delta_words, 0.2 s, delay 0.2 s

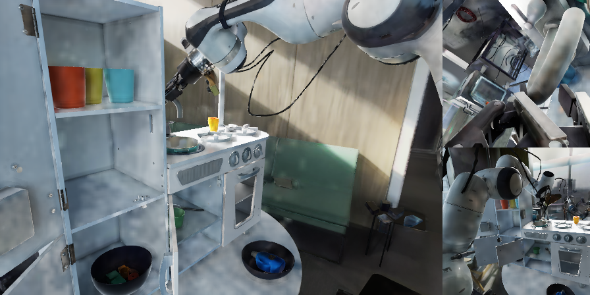R -193 83 881, -69 70 20, 9 35 -93, 40. Camera 677, 1 26 96, 100 -4 0

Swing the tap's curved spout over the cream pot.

R right 5 down 2 near 14 tipnear 10 cw 13 tipleft 2 open 1
